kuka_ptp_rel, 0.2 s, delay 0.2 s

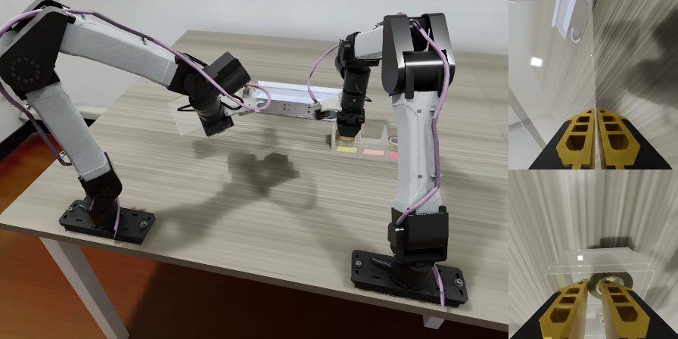R joints 18 126 98 -63 0 -74, 397 -182 44, -1 -1 -100, 100 4 -1, 16. L joints -47 82 49 -29 -34 18, 285 139 120, 67 10 -73, -59 -52 -61, 1. Camera -412 -124 608, 73 18 -66, 23 -97 -1

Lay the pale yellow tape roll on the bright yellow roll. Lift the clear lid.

R: PTP_REL {A1 -0.02, A2 -0.01, A3 0.14, A4 0.00, A5 -0.02, A6 -0.17}
R: GRIP(3.4)
L: GRIP(0.0)
